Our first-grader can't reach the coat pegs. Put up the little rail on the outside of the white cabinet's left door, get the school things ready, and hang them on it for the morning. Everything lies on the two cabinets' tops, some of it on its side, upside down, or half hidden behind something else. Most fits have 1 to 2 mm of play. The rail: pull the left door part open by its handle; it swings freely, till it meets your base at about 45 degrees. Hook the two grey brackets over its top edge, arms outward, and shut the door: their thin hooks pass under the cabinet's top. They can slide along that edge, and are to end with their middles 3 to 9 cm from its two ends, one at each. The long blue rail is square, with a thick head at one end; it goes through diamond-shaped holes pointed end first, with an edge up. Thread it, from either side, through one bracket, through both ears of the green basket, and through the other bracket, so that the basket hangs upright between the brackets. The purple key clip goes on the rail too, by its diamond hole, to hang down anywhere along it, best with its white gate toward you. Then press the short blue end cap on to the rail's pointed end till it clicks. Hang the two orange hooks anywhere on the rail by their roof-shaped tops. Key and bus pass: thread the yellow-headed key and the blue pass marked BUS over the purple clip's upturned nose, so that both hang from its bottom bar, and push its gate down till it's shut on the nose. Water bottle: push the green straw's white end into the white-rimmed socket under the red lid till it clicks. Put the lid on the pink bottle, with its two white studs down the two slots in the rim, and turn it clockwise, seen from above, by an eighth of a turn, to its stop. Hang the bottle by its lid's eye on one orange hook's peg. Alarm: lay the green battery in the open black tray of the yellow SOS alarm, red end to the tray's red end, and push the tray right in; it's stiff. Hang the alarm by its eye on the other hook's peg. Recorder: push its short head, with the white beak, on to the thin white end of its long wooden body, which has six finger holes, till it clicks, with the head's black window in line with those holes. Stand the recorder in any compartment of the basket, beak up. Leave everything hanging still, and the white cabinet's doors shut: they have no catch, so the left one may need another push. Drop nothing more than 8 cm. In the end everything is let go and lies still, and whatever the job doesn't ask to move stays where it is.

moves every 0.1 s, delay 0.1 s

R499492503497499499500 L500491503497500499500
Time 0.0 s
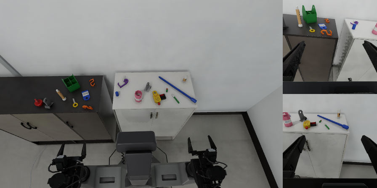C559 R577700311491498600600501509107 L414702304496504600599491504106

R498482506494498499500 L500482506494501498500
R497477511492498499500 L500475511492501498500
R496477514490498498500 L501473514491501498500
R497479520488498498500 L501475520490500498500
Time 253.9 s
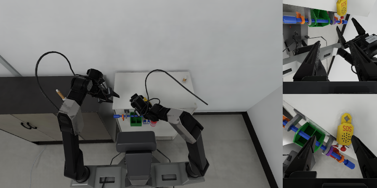C559 R502717366480579558580479556068 L464693362560579511576439524052

R523504507492505505500
R520505506493505505500
R516507504491503506500
R520507506491504505500
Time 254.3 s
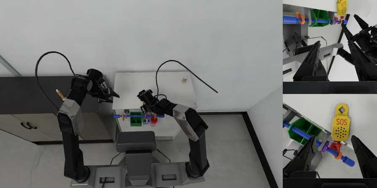C559 R510720368476584549584492554068 L464693362560579511576439524052

R515504505495504503500
R508505505497503502500
R503507504498502502500
R503508505498502501500
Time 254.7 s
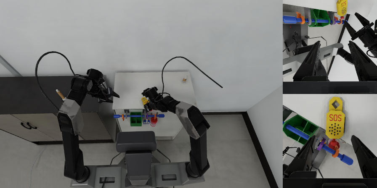C559 R513722370475586545586498552068 L464693362560579511576439524052

R503509504498501501500
R503508503497501501500
R503508504497501501500
R503508504
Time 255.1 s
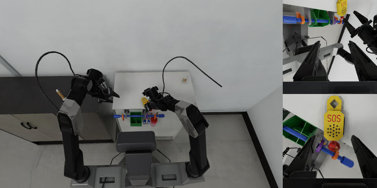C559 R514725372474587542586500551068 L464693362560579511576439524052

R503505503
R502502500
hold
hold
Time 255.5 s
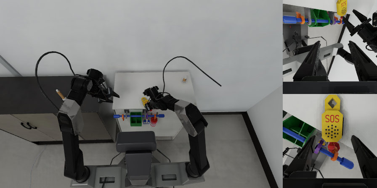C559 R514726372475587542586501550068 L464693362560579511576439524052

R496510506500501501500
R493519512
R493524511
R496522508
R496517508
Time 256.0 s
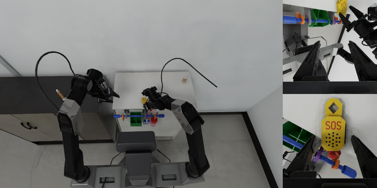C559 R512733375474587542586501550068 L464693362560579511576439524052

R497515508
R498510505499500500460
R500505502499500500460
R500500501500501500460
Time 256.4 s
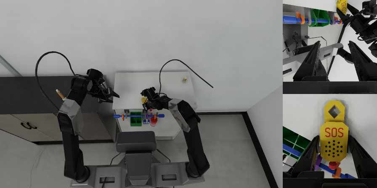C559 R510736377474587542587501550047 L464693362560579511576439524052

R500499501500501500460
R500499500500500500460
R500499501500500501460
R500487499
